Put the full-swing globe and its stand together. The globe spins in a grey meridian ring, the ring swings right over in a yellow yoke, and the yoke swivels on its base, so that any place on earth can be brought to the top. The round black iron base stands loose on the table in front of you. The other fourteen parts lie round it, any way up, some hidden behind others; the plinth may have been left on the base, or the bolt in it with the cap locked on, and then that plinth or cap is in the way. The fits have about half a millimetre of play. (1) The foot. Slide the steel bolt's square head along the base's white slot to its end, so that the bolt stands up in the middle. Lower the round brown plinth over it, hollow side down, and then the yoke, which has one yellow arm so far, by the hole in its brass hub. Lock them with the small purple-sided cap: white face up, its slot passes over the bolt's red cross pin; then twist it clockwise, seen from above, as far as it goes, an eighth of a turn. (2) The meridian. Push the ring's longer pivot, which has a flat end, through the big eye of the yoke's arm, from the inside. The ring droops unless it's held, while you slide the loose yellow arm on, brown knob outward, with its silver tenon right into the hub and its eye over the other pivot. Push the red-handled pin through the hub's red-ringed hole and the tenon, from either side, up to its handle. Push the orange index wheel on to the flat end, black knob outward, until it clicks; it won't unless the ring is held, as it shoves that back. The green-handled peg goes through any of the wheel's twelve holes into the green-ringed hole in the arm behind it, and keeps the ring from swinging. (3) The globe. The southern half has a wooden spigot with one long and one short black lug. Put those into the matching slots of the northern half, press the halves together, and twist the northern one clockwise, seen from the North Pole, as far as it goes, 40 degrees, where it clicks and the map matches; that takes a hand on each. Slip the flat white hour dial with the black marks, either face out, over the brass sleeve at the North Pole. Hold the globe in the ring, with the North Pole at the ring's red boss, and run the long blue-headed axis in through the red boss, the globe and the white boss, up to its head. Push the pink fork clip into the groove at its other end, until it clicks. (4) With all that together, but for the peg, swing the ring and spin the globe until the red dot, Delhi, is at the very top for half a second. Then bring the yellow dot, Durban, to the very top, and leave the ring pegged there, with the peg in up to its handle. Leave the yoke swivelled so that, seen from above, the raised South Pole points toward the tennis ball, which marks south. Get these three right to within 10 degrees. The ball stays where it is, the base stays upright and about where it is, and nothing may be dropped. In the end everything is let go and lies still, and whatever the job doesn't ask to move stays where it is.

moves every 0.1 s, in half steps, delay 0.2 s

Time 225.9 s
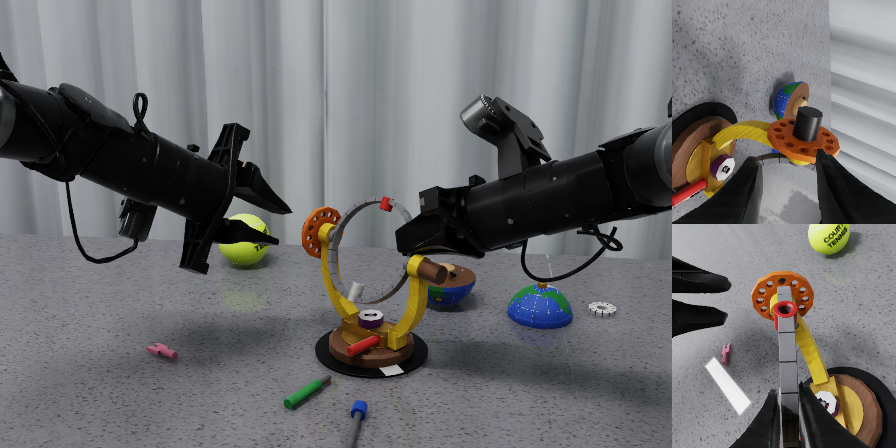C519 R515569434424542550565547559008 L485568444567551554523417550029

hold
hold
hold
R500500500498500502514 L505514477493510509495
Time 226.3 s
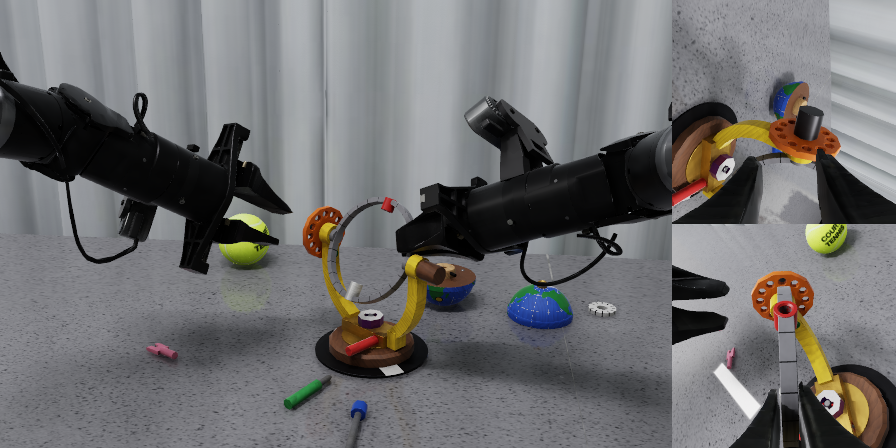C519 R515569434424541550565551557008 L485568444567551554523417550029

R500500500498500502512 L510528456489518520495
R519492489498500500508 L506538441484522530500
R531482478 L502538439485524534500
R538476469 L490536445485520538500
R535468463 L479538450487516540500
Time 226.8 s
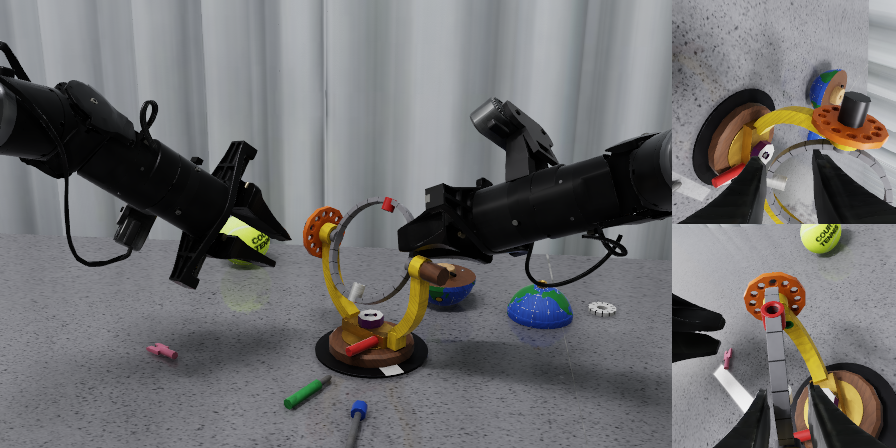C519 R518569434425542551566552555019 L484573437565562544537424553025

R497464462498492498500 L464536461488508542500
R461462463489488495500 L455534468490504544500
R438468460481486493500 L446530477492500545500
R427474454476486489500 L439526484494496545500
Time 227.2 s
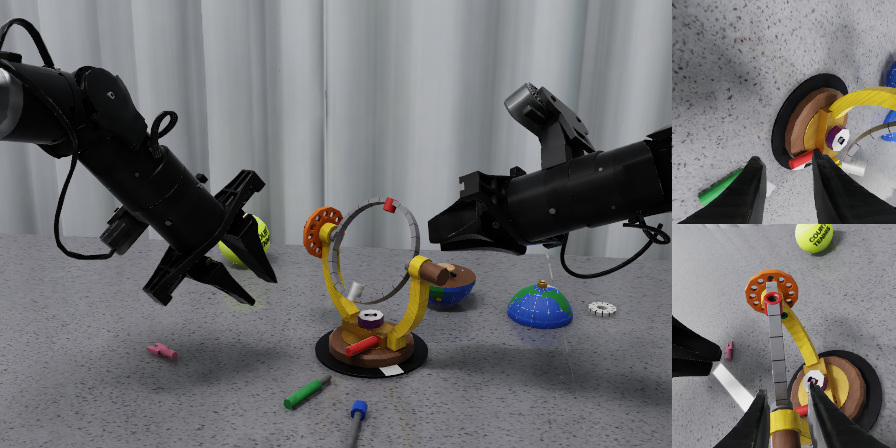C519 R523566430425543550566552554019 L480579429552579532557440556025

R434498446468492486500 L435524495498492547500
R442520445463496483500 L432522503498490547500
R452538446461502479500 L436528517501490548500
R461546449461506477500 L437536529499488549500
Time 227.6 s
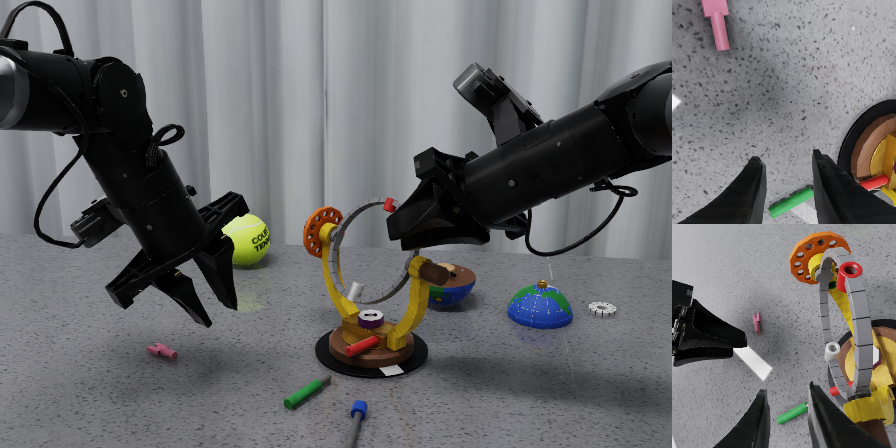C519 R512564422425554537566557549019 L470583425531591529568458560025

R471548451464512475500 L447548538496488547500
R478548457466514472500 L453552541496490545500
R485546462472520470500 L463550539498492541500
R491544465476522469500 L467546537499494536500
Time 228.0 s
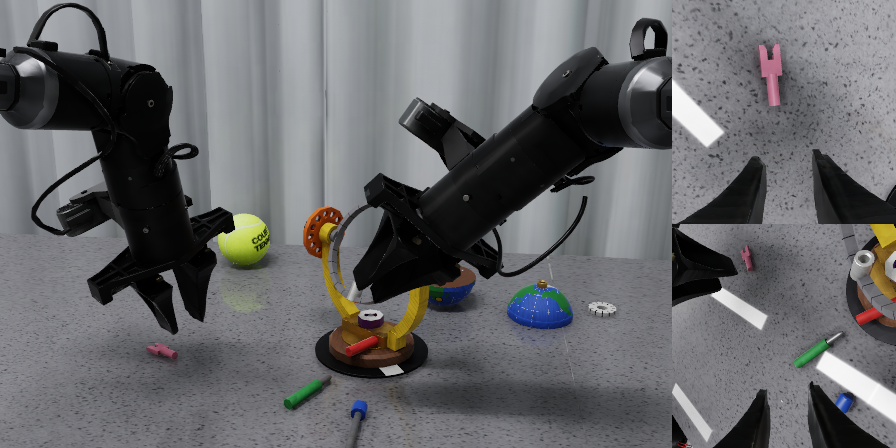C519 R506572411433571522574559533019 L462587429509596528571474566025

R496542470479526467500 L473530526500496528500
R501538476485528464500 L478518515501500520500
R506534483491530463500 L481508509502502516500
R509530491497532462500 L482504504502502514500
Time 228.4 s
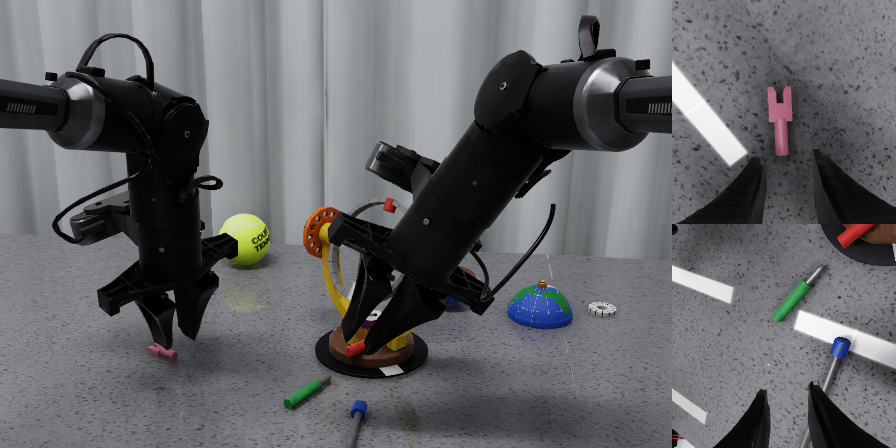C519 R504580402449585514586549513019 L460593433495596527570484569025

R510530503505536463500 L482504504502502514500
R510530511511538464500 L482504504502504514500
R507530521515528474500 L486504504501504510500
R506528527516516482500 L490504503501502506500
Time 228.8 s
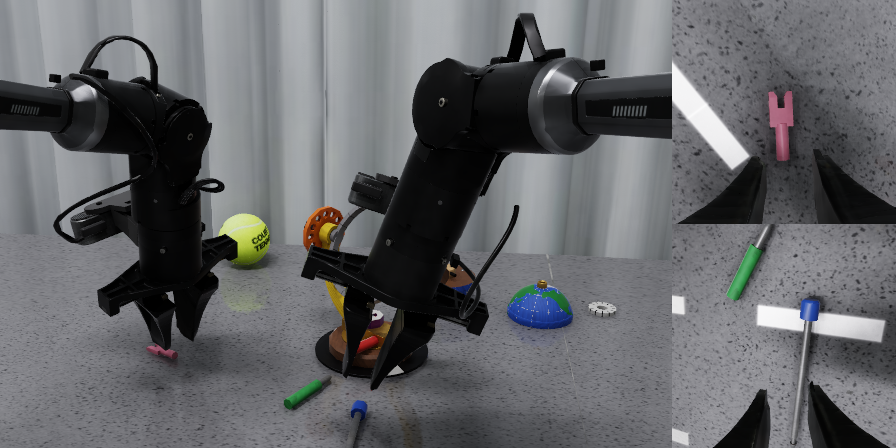C519 R505584396469594514594532493019 L459594434493596527571485569025

R504526530516506486500 L494502501
R502524532516502488500 L496502501
R501522534517502490500
R500522532517500490500
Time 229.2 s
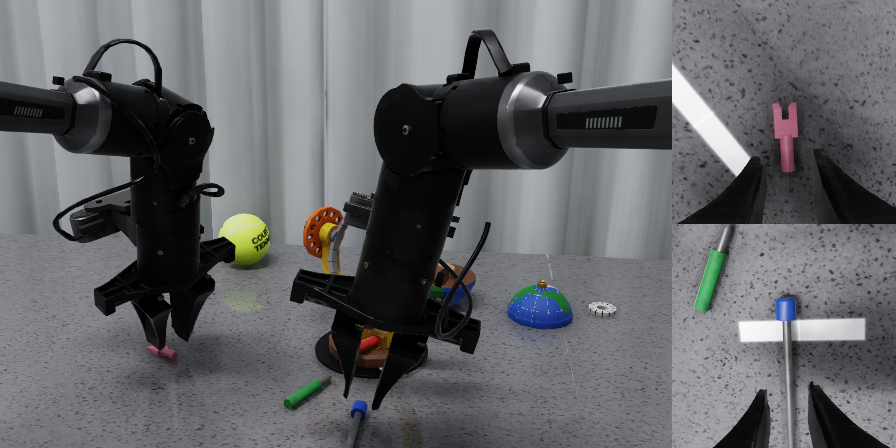C519 R505588396479596518595524481019 L458594434491596528572487569025

R500520532517500490500
R500514530517498490500
R500508530517496492500
R502504530515494494500
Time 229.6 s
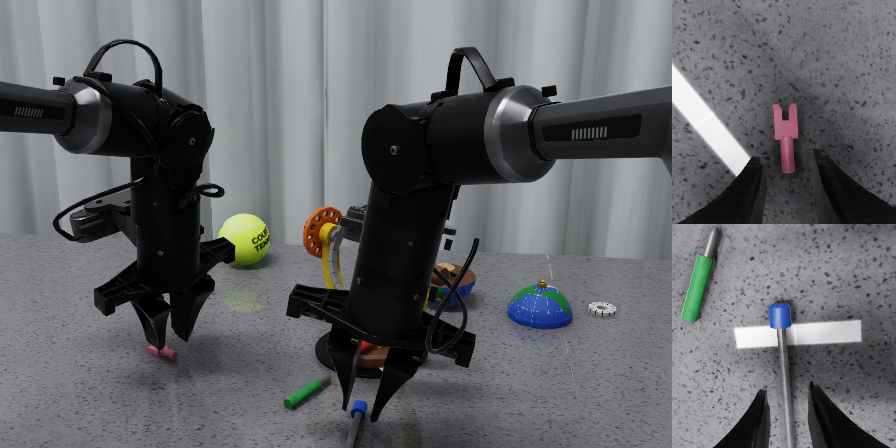C519 R505591396482597519595522478019 L457594434490596528572487569025

R502502530515494494500
R502502528515492494500
R500502528515492494500
R503502524513494494500
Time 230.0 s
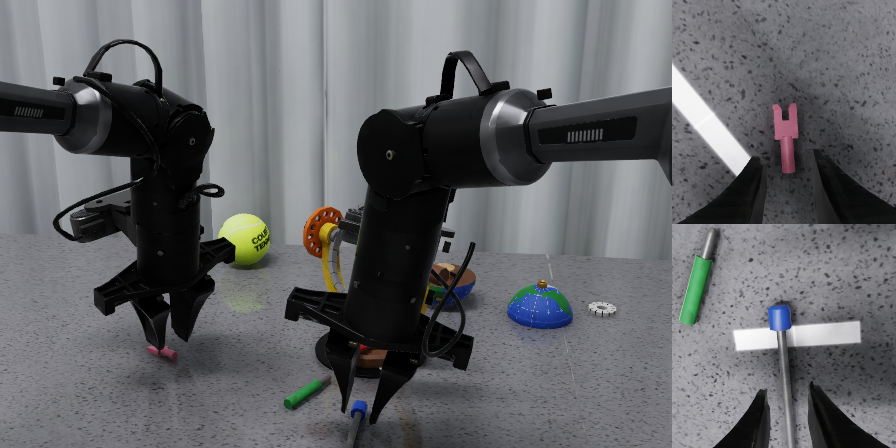C519 R505591396483597520595521478019 L457594434490596528572487568025

R504502516509496495500
R503500508505496495500
R501500504
hold
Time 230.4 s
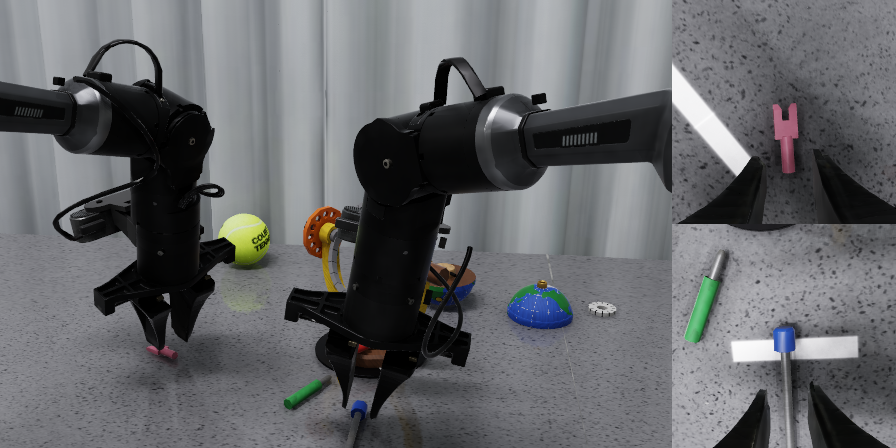C519 R505592399484596524596520481019 L457594434490596528572487568025

hold
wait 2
R497508505 L500510500498494500500
R495518507 L500518502498490498500
R495518505 L500516502500490498500
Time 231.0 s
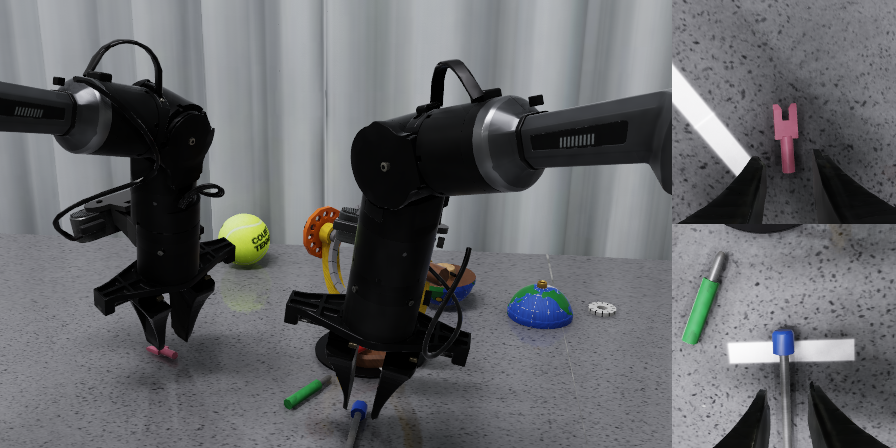C519 R505592400485596525596519482019 L457594434490596528572487568025

R497520505 L501514504500492498500
R498520502 L499514504
R498518502 L499512506
R500518502 L501512506
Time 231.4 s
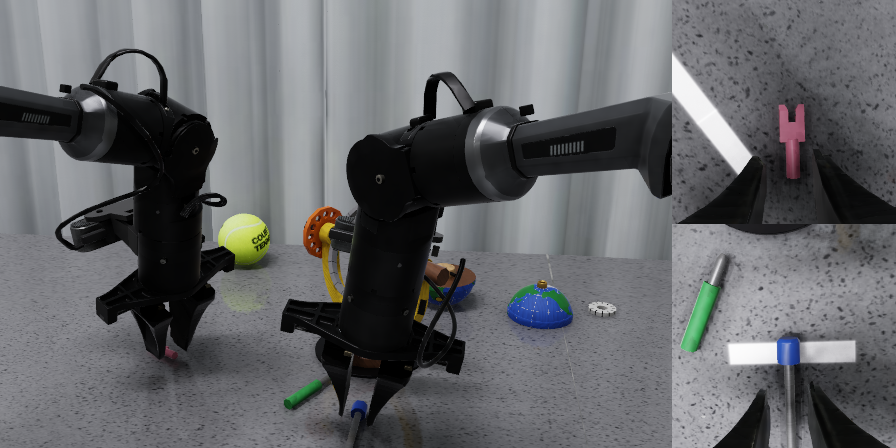C519 R504595401485596525596520482019 L457597434489596526570489571025

R498518502 L501512508
R500512502 L501510508
R500512502 L501506508
R500514502 L501502506
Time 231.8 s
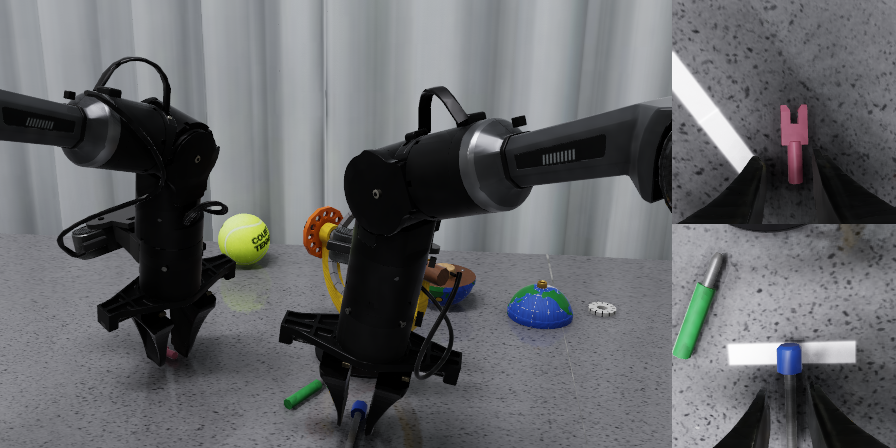C519 R504597401485596525597520483019 L457598434489596525570489571025

R500510502 L501500506504498497492
R502508500 L501500506504498497492
R502504500 L501500506
L501500504
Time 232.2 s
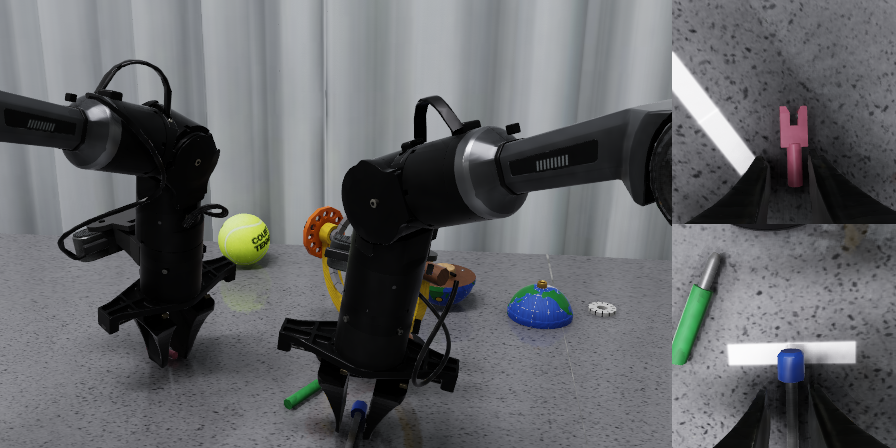C519 R503599402485596525597519483019 L457599434489596525570489571019

hold
hold
L500500500500500500490
L500500500500500500490
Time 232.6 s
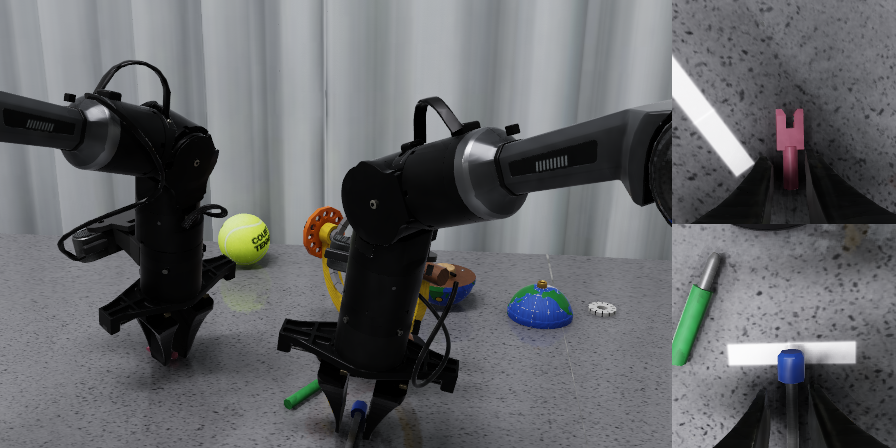C519 R503599402485596525597520483019 L457599435490596526569488571017

hold
hold
hold
hold
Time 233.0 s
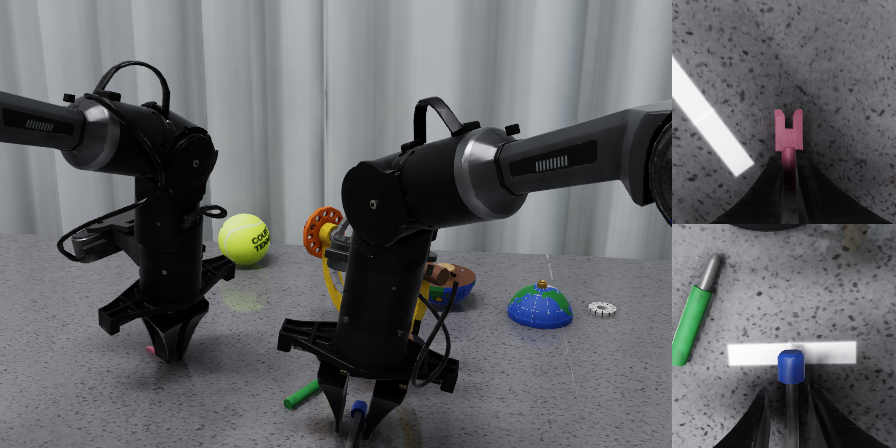C519 R503599402485596525597520483019 L457599435490596526569488571007

R502500498500500500487 L500500500500500500493
R502500498500500500487 L500500500500500500493
L500500500500500500494
hold
hold
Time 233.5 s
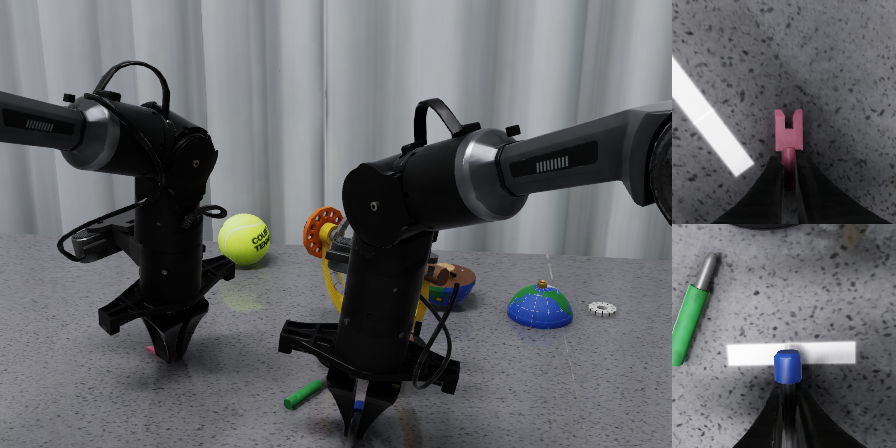C519 R504600402485596525597519483006 L457599435490596526569488571006

hold
R500500500500500500490
hold
hold
hold
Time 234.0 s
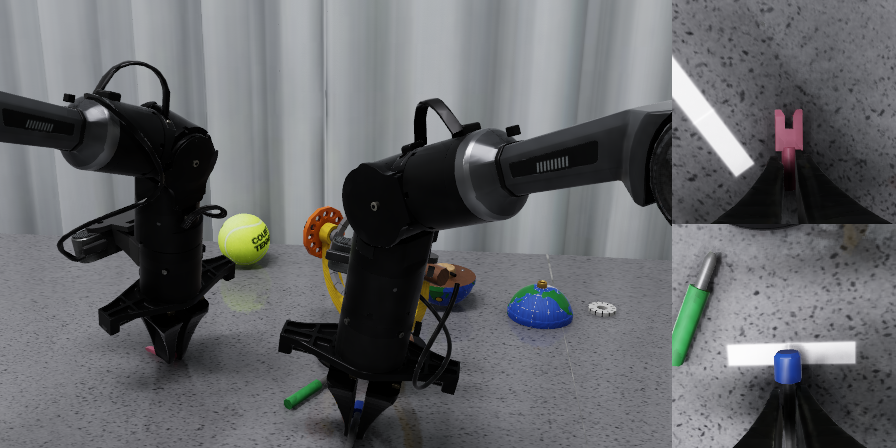C519 R504599402485596525597519483006 L457599435490596527569488571006

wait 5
R500492500 L500492500
R500482500 L500484500
R506478497500510500496 L498480498500512500494
R511474494500520500496 L498476498500522500494
R520476495500534502495 L497480496500536500494
R525478494500542502496 L499486494500542500494
R529484492500546502496 L501492494500546500494
R533490489500548500496 L501494496502548500494
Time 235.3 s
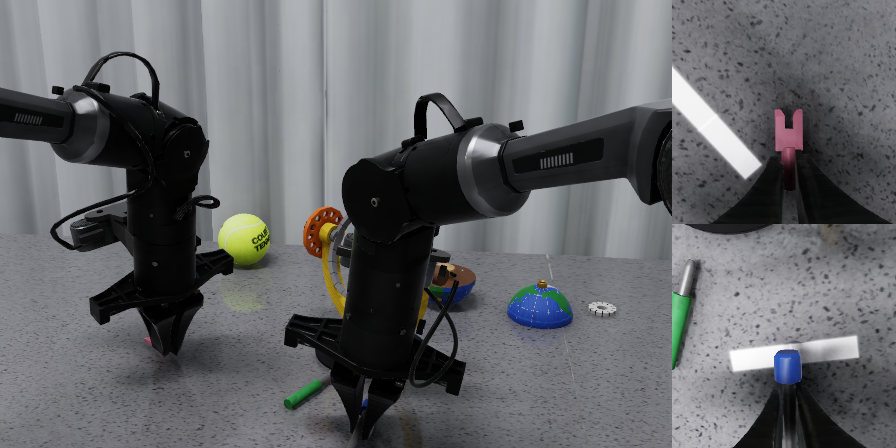C519 R505598401488596526594519470005 L456597435492596527577488563006

R533492489500548500495 L504494497502548498494
R533490491500548500496 L504494497502550498494
R535490491500548498496 L506492499502550498494
R537492489500548498495 L508492499501550496494
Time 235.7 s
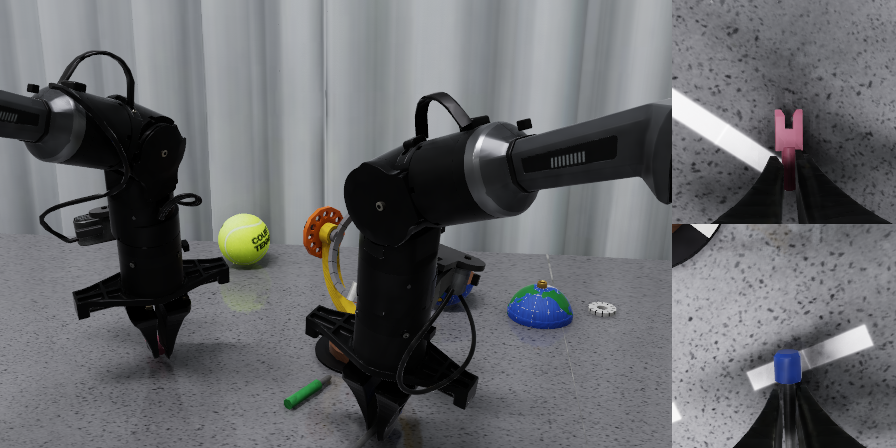C519 R509598399495596528582520446005 L455597433498596528591490540006

R537494489499546496496 L508492499501548496494
R537496489497544496495 L508492499503548495494
R527502492499530496496 L510494499503544495494
R522506495499516494496 L512494500503540494494
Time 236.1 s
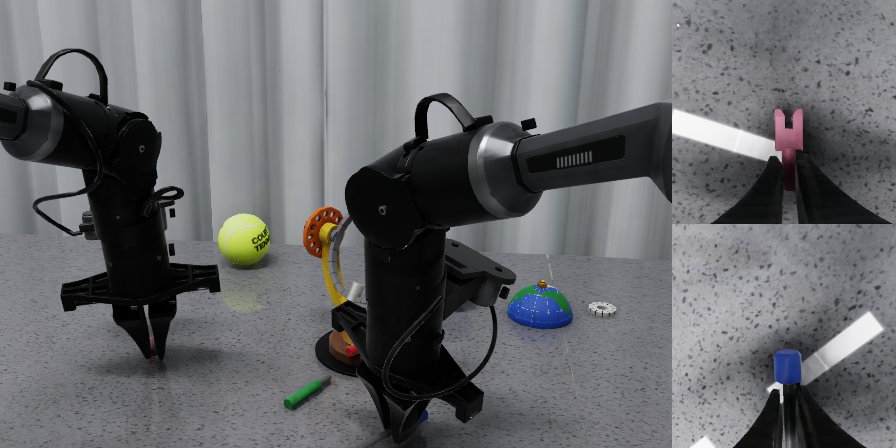C519 R513597398501596528564521426005 L453597433505596526599491514006

R516504498499506494496 L512494502503528494494
R512504500499502494496 L515498504503516494494
R510506503501500494496 L515504504503506494494
R510506503501500494496 L515502504503502492494
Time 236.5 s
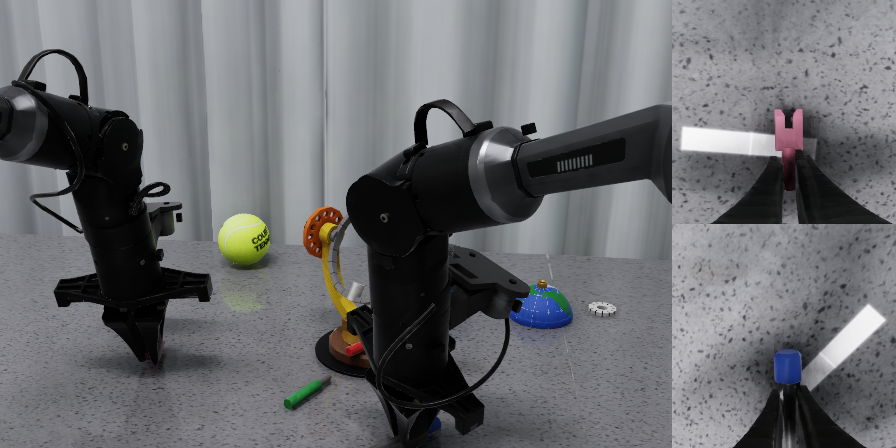C519 R514599397504596527556520420005 L453598432510597524599491494006

R508504503 L515504504503500492494
R508500503 L515506504503500492494
R508500503 L517504506503500492494
R508500503 L515502504501500492494
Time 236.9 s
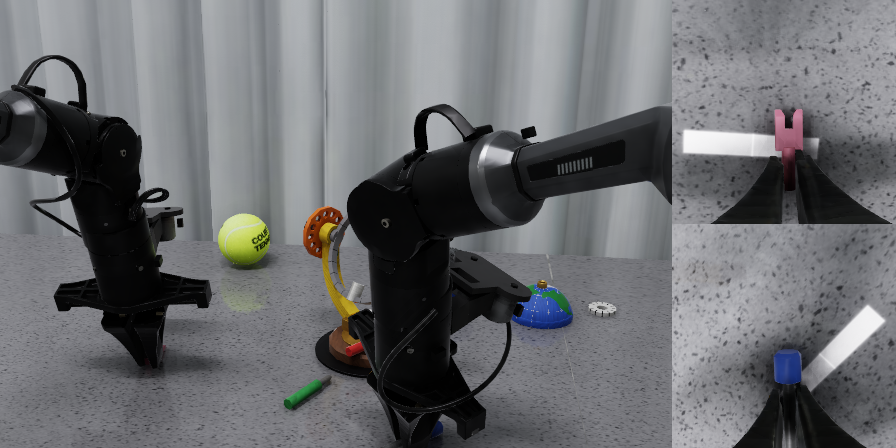C519 R515599396505596528556520420005 L452599432510596524599491493006

R508500503 L514500502501500494494
R506500503 L514500502499500494494
R504500501 L514502502499500494494
L512500502501500494494
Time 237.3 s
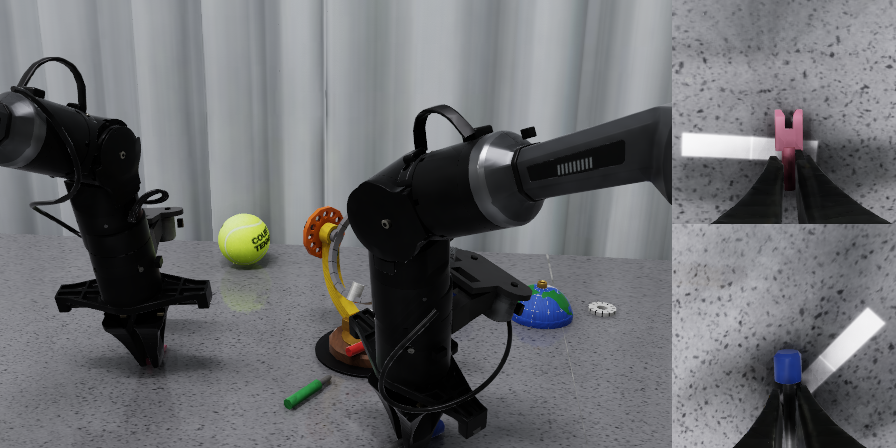C519 R515599397505596528556520420005 L453599432511596525599491493006

L512500502501500494494
L508500503
L504500501
hold
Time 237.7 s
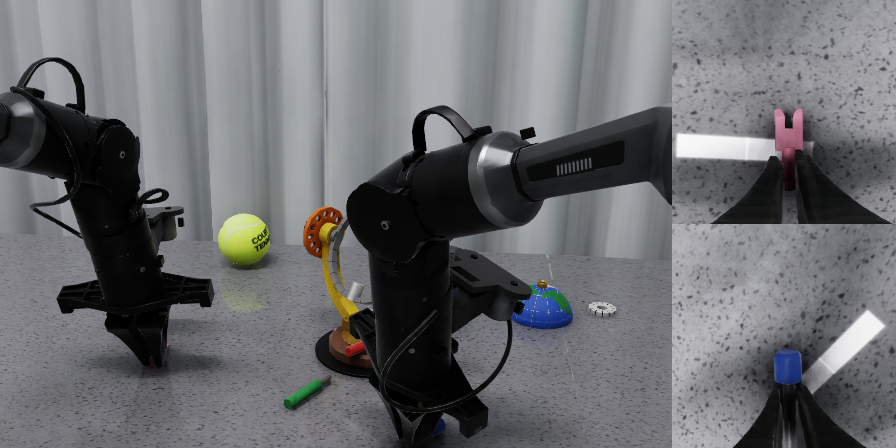C519 R515599397506596529557520420005 L454599433513596525599489493006

hold
hold
R502500500500500500514 L500500500500500500514
R502500500500500500514 L500500500500500500514
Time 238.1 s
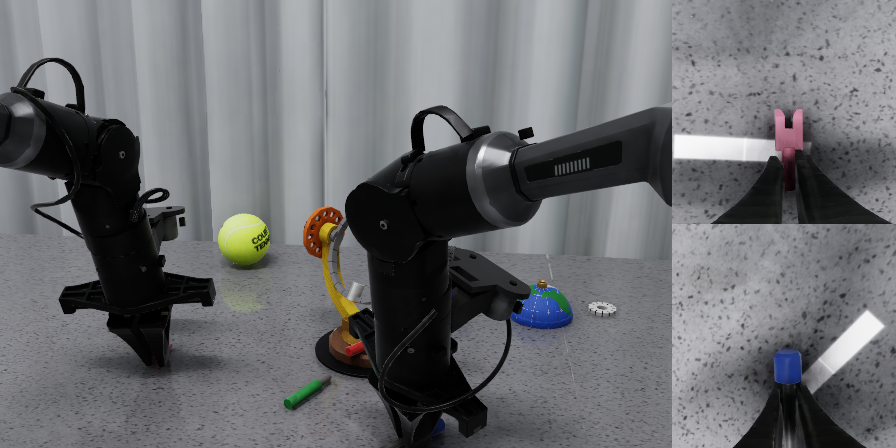C519 R515599397506596528557520420005 L454599433513596525599488493006

R500500500500500500510 L500500500500500500510
hold
hold
hold
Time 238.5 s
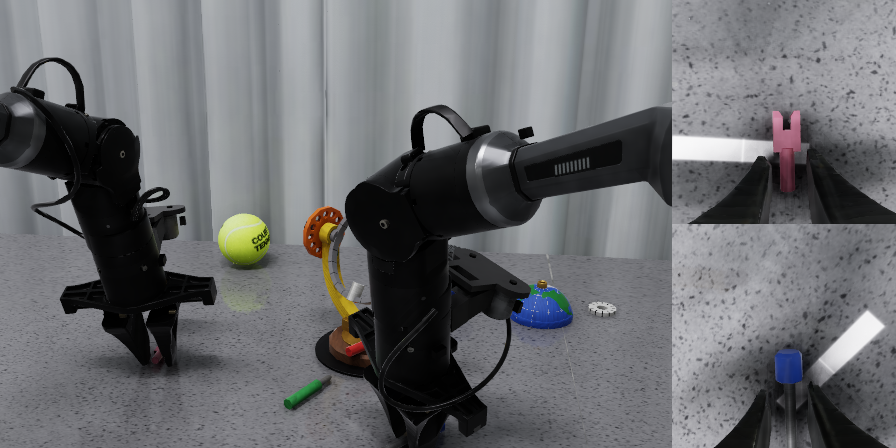C519 R515599397506596529557520420018 L454599433514596526599487493019

R499482494 L495484493
R498464488 L494464489
R498452484 L492452485
R498444484 L494440487
R478436489508490511540 L497452492
R458428492513480518540 L500468498
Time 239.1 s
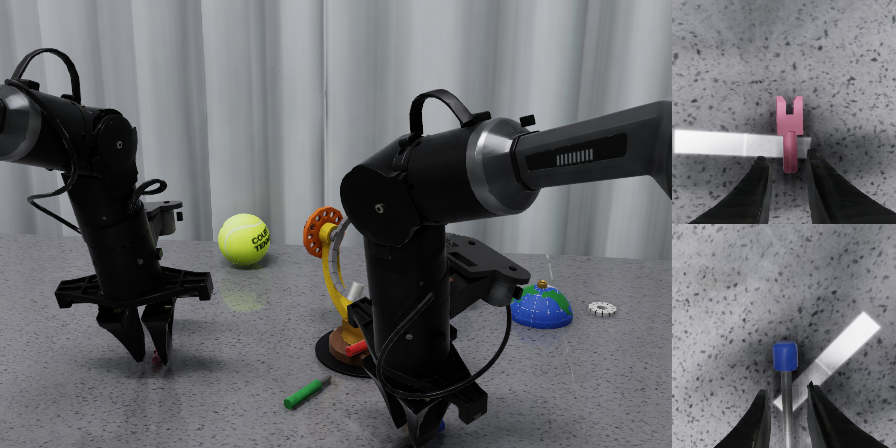C519 R515595396508596528557519420018 L454596431513596524599488493019

R456440492513478518540 L500480500
R453436492515476520535 L500484502
R450430491519474522522 L500484502
R451432495519476522507 L500484502
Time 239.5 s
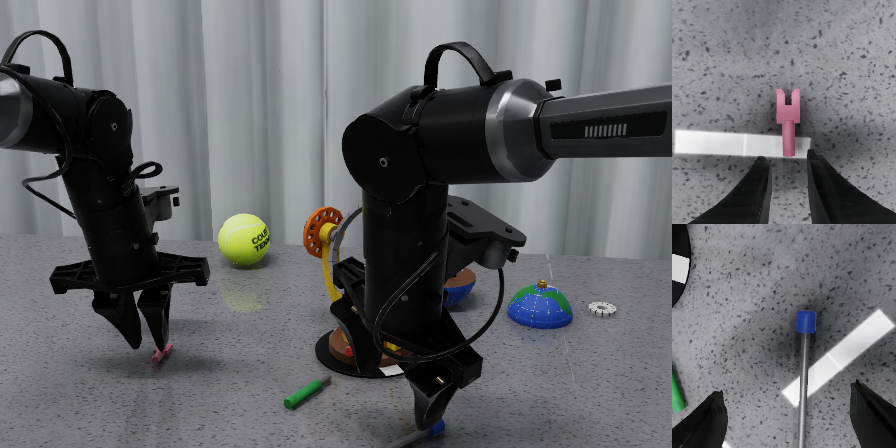C519 R511586395500595533562526426073 L453593430513596524599488493019

R447424495521476523500 L500486502
R445418493522474527500 L498490502
R449422493522474525500 L498496500
R448416489524474527500
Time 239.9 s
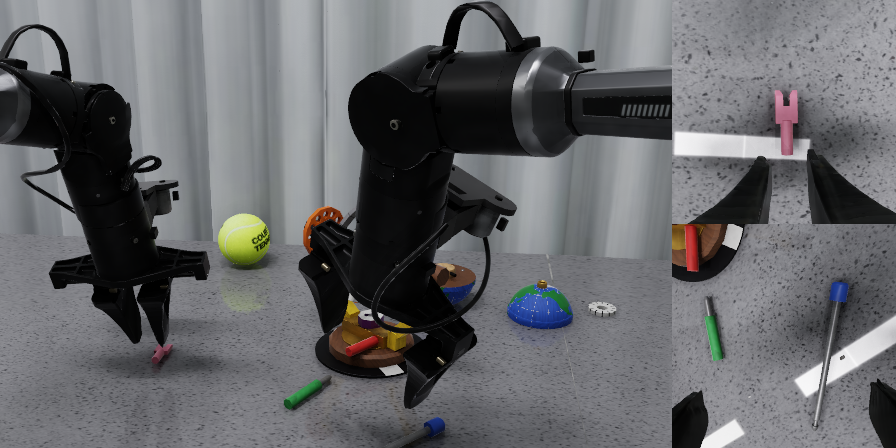C519 R505577393488591539568536436087 L453591430514596525599488493019

R446410487526472527500
R448414489524474527500
R450408487526474529500
R449404483526474529500
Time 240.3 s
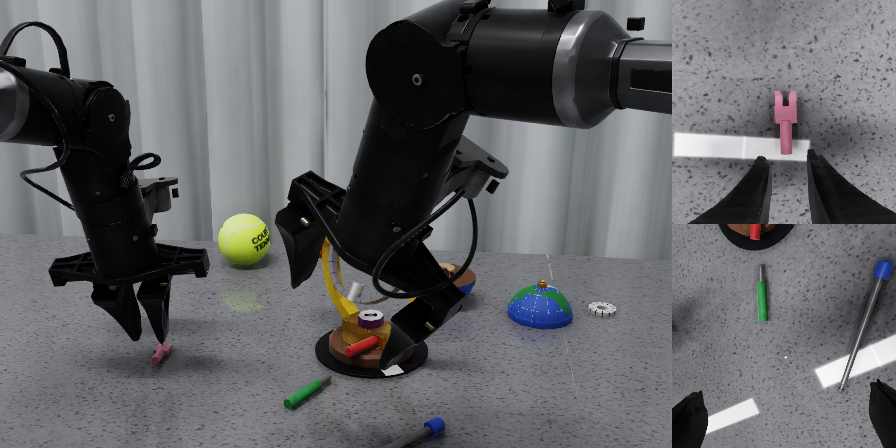C519 R500567390475586545571548448087 L453591430514596525599488493019

R451406483526476529500
R453400480528474530500
R457394478528474530500
R457396478528476530500
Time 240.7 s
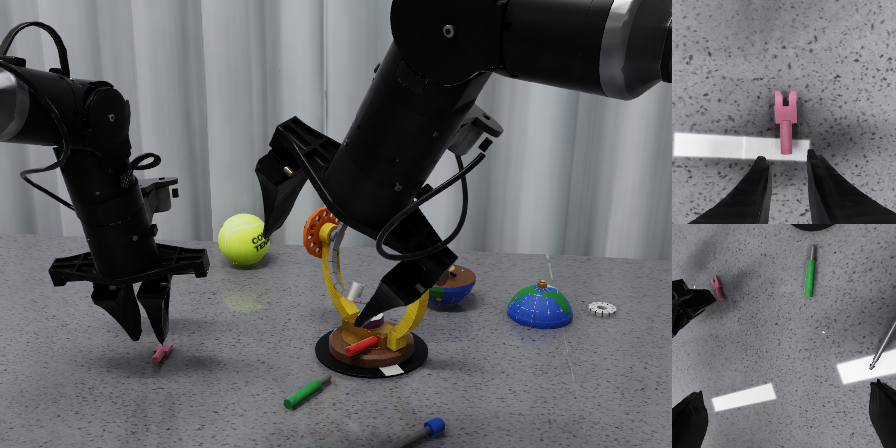C519 R495557387462579549572558462087 L453591430514596525599488493019

R460392475529476532500
R462388471531474532500
R464390471531476532500
R481420507531484520500
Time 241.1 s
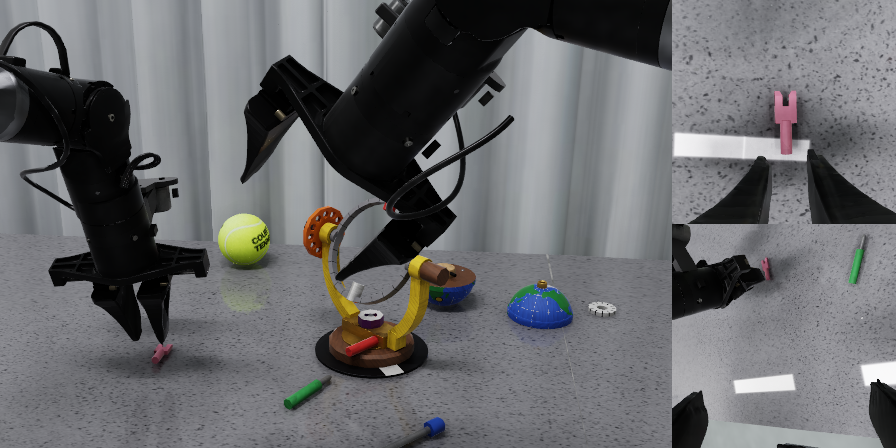C519 R492545383450570551570567476087 L453591430514596525599488493019

R498450545531492508500
R509480567528498496500
R514500575523502493500
R515516577519504489500
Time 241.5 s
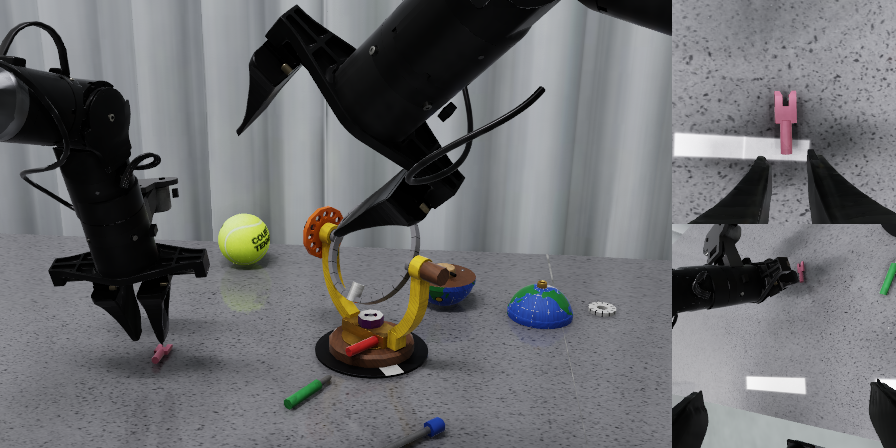C519 R493538383445563555570571489087 L453591430514596525599488493019

R502512560515502494500
R506512562513502492500
R515514567513504492500
R524520573514506488500
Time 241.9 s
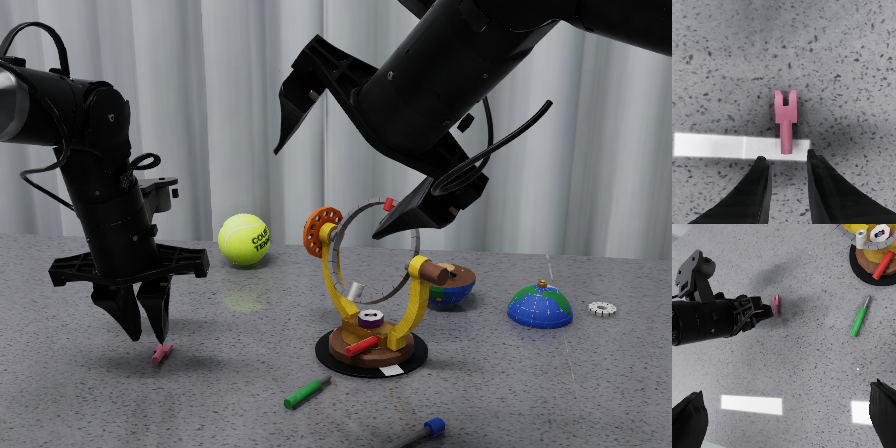C519 R499543392454566559577563489087 L453591430514596525599488493019

R514510559513502494500
R516512558513502492500
R525514561513502490500
R534522568512504486500
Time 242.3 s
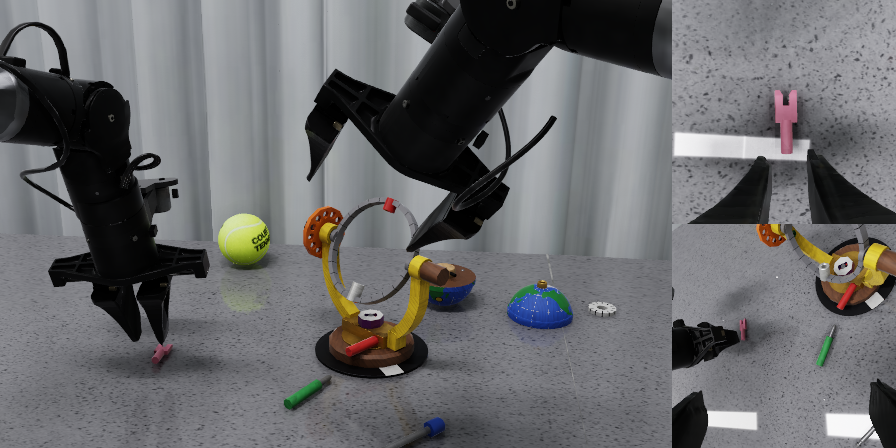C519 R505549400463570561582555487087 L453591430514596525599488493019

R520512556513502492500
R524514555513502492500
R532516558511502490500
R543522563510502486500
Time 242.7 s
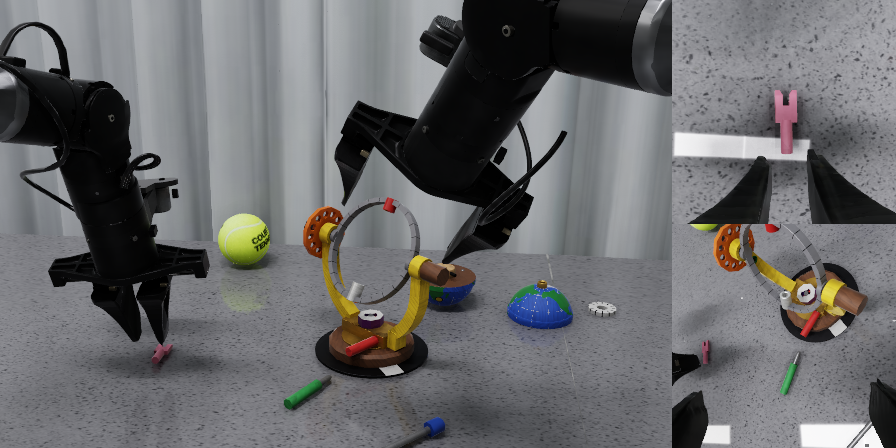C519 R513555406473573562587546484087 L453591430514596525599488493019

R529514550511500490500
R531514548509500491500
R539518551509502489500
R537516549509500489500
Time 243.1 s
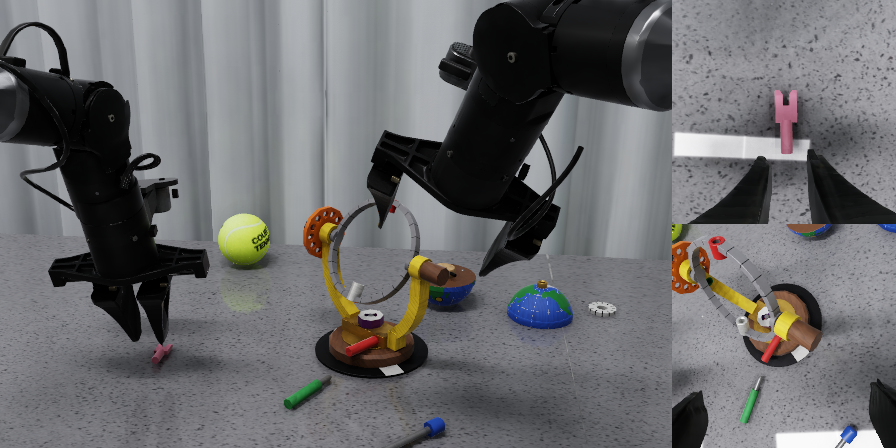C519 R521561412482577562591538481087 L453591430514596525599488493019

R530512544509500491500
R526508539509498493500
R523504537509498495500
R521504535509498495500
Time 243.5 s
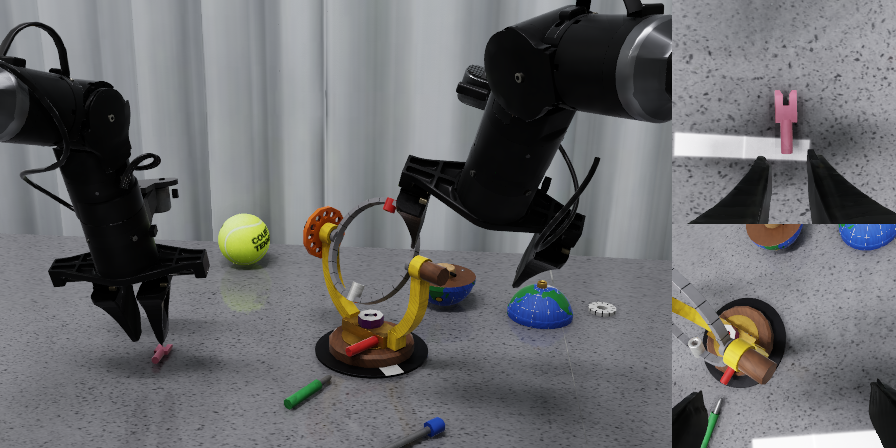C519 R529566416490579560593529478087 L453591430514596525599488493019

R521504533510498497500
R521504533510498497500
R523504533508500497500
R522504531507500495500
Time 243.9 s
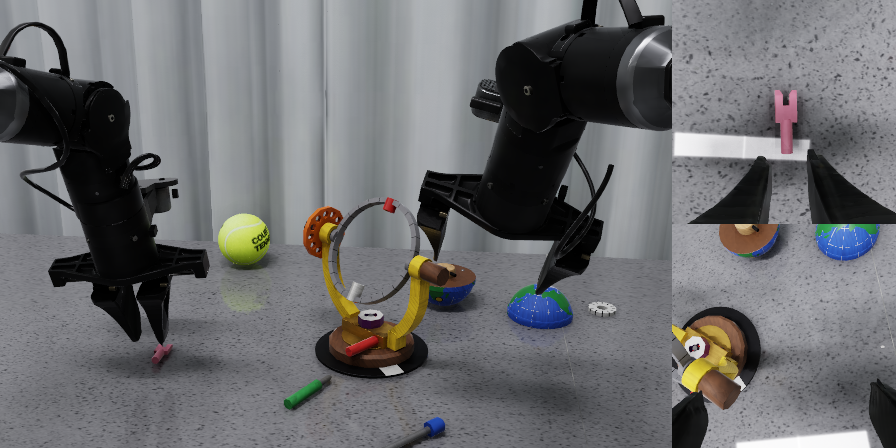C519 R534569418494581559594524476087 L453591430514596525599488493019

R522506531507498495500
R524506529507498495500
R526506529507498495500
R526506529507498495500
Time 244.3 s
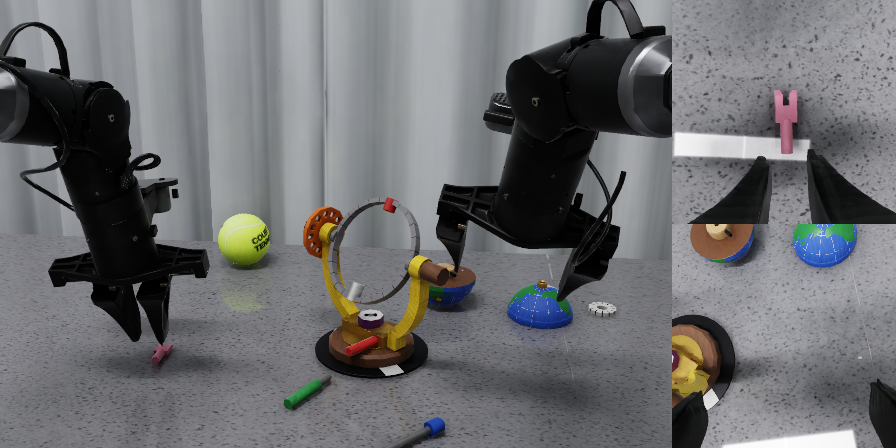C519 R539572420499582557595519475087 L453591430514596525599488493019

R530508530507498495500
R536512529505500493500
R550520529503500490500
R562526528500500488500
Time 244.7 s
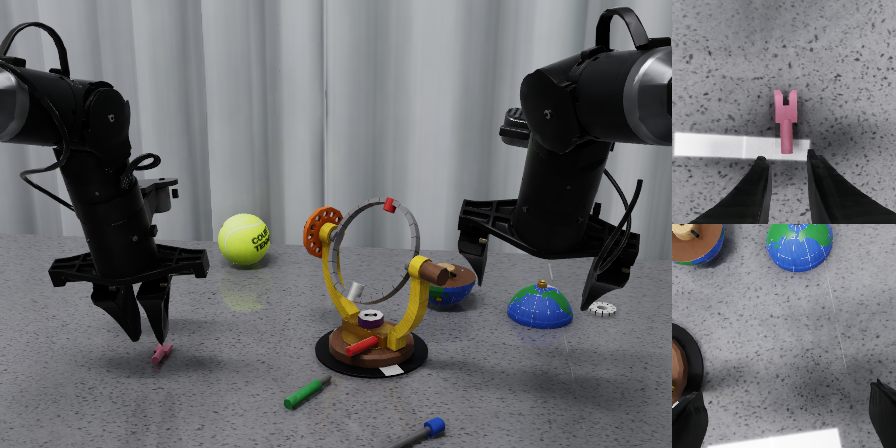C519 R546576421504583555595513473087 L453591430514596525599488493019

R568530527500500486500
R570532525498500486500
R571532520498500486500
R573532518498500486500
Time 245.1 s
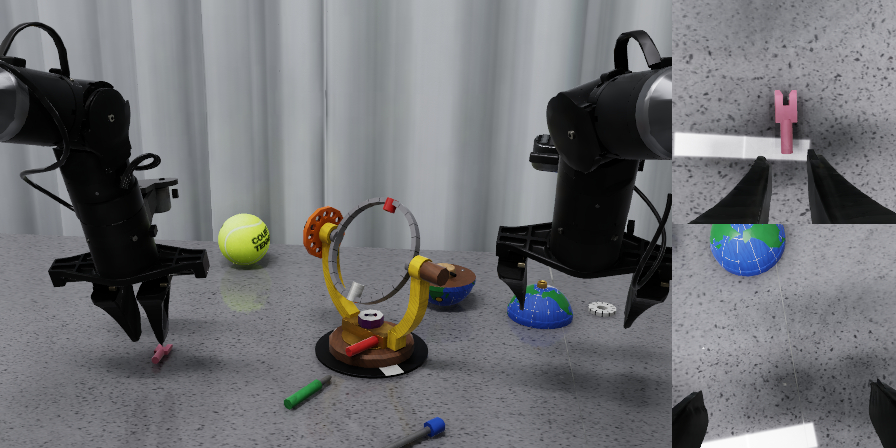C519 R557582422512586550595504471087 L453591430514596525599488493019

R553520517501498490500
R552520523501496490500
R558524528500494488500
R556524529502494488500
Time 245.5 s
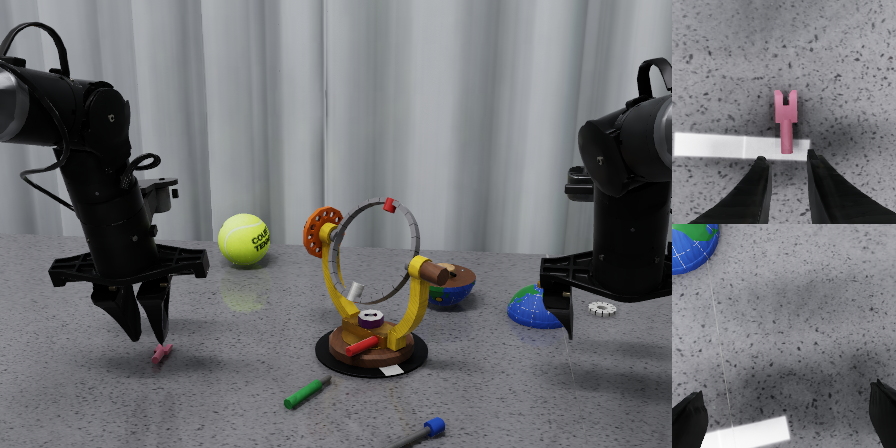C519 R568588422519588544595494469087 L453591430514596525599488493019

R517506548513490492500
R477488568522486497500
R451476583528482500500
R453472571527486502500
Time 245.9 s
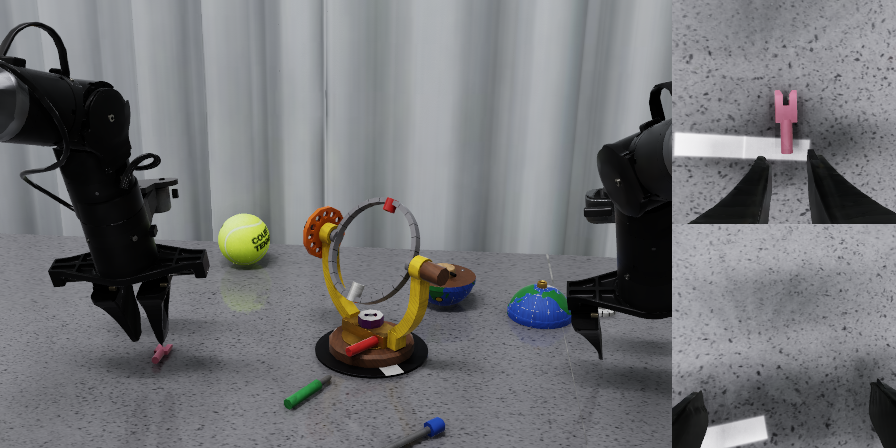C519 R575593425524588542595487472087 L453591430514596525599488493019

R447468570529484504500
R439466573531484506500
R430462580533482506500
R444462564527484506500
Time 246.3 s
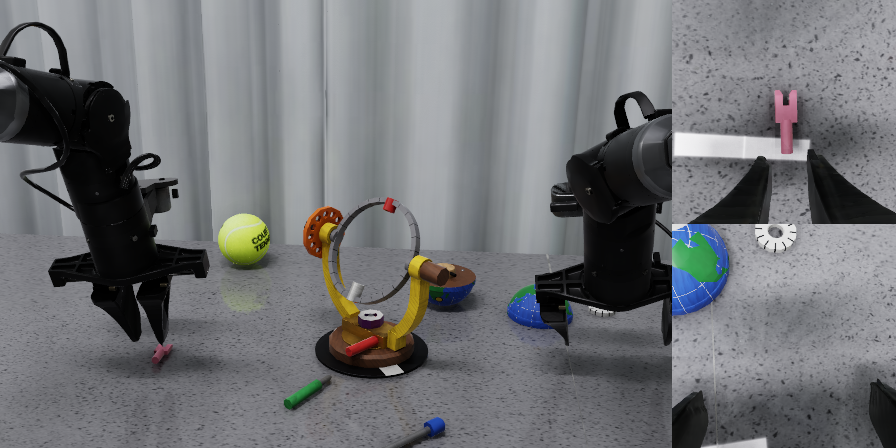C519 R569593434521584550597489478087 L453591430514596525599488493019

R438460561527484506500
R430456562529482508500
R420454567534480510500
R411452569534478511500
